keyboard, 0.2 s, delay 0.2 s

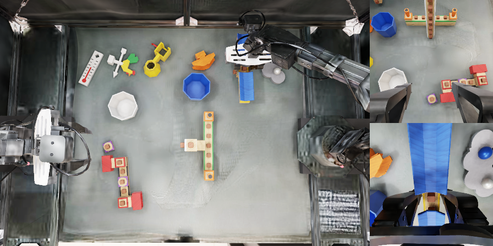R 198 800 261, 0 100 0, 100 0 1, 31. L -227 594 4, 58 81 0, 0 0 -100, 55. Camera 864, 1 100 10, 100 -1 0

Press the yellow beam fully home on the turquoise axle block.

R> a1 f6 w1 i1 x14 L> x1
